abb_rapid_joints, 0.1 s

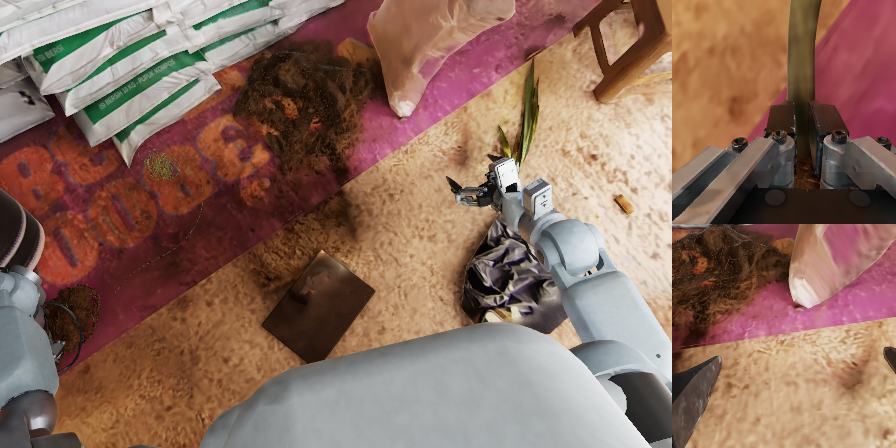R joints -94 54 38 106 27 -18 -13, 425 -336 229, 79 21 -58, 26 -96 2, 101. L joints 51 -48 -21 -45 -129 -40 -73, 236 641 43, -35 21 -91, 50 86 0, 8. Camera 110 21 1199, 25 -6 -97, -23 -97 0
T_ROB_R: MoveAbsJ [-94.1,53.8,38.0,105.6,27.1,-18.3,-12.8], vmax, fine, tool0;
T_ROB_R: g_MoveTo 101.4;
T_ROB_L: MoveAbsJ [51.4,-48.1,-21.3,-45.2,-129.1,-40.2,-73.4], vmax, fine, tool0;
T_ROB_L: g_MoveTo 7.9;

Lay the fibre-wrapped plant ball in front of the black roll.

T_ROB_L: MoveAbsJ [50.8,-48.7,-21.4,-44.0,-129.3,-39.8,-72.7], vmax, fine, tool0;
T_ROB_L: g_MoveTo 0.0;
